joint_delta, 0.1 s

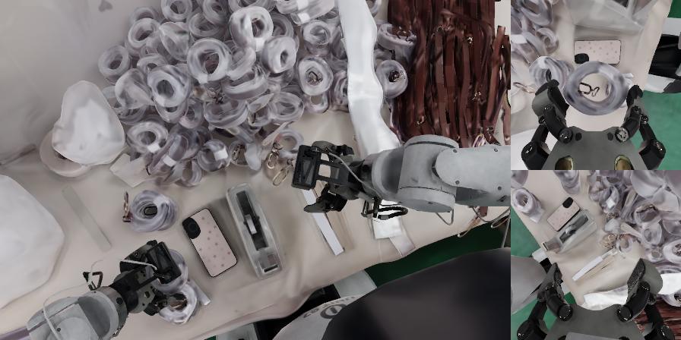R joints -22 -26 22 -136 -15 11 59, 330 -82 231, 33 52 -79, 85 -53 0, 119. L joints 54 7 -27 -129 47 -29 -14, 266 252 147, 21 -53 -82, -97 -22 -11, 108. Camera 226 70 1002, 20 -7 -98, -34 -94 0

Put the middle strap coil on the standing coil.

R500500500500500500500501 L542545559480589527568461
